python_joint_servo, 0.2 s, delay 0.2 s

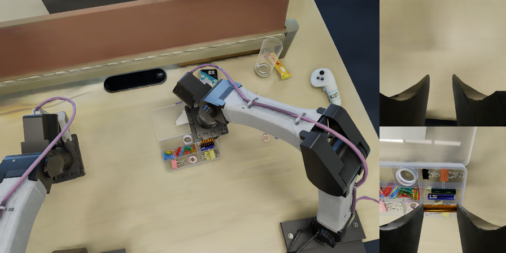R joints 41 115 85 -49 6 34, 295 -51 57, 21 5 -98, 12 -99 -3, 44. L joints -3 70 48 -46 -4 -8, 241 303 109, 39 5 -92, 11 -99 0, 30. Camera 3 43 868, 38 -6 -92, -16 -99 0
right.servo_j([0.714, 2.008, 1.489, -0.856, 0.102, 0.587])
right.gripper.move(0.044)
left.servo_j([-0.057, 1.215, 0.845, -0.801, -0.067, -0.148])
left.gripper.move(0.030)

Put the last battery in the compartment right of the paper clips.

right.servo_j([0.725, 2.044, 1.463, -0.833, 0.118, 0.602])
right.gripper.move(0.033)
